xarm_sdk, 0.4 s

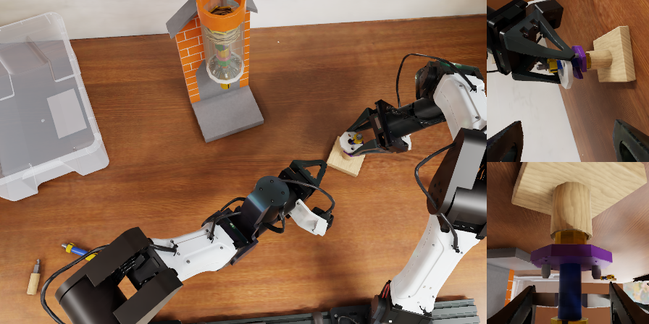R 366 -243 96, 0 70 -71, -100 -3 -3, 48. L 287 -137 132, 56 -76 -33, -20 27 -94, 60. Camera 23 29 893, 37 -3 -93, -8 -100 0
right.set_servo_cartesian([366.5, -242.8, 96.5, -178.0, 44.7, -86.9])
right.set_gripper_position(409)
left.set_servo_cartesian([287.4, -137.0, 132.4, -109.4, 0.1, -143.4])
left.set_gripper_position(509)

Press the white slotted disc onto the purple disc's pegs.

right.set_servo_cartesian([367.3, -250.5, 94.9, -178.0, 44.7, -87.2])
right.set_gripper_position(319)
left.set_servo_cartesian([287.5, -137.1, 132.5, -109.4, 0.1, -143.4])
